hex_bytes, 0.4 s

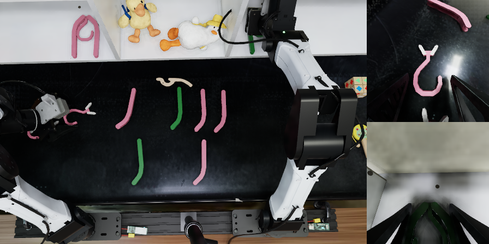R 230 779 514, -2 67 75, 100 1 2, 59. L -321 872 231, 66 70 27, 40 -2 -92, 68. Camera 891, 1 97 24, 100 -1 0

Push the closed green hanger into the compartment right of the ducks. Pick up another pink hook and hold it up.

8008008008008008006047F87FB8067FA8027FA42A
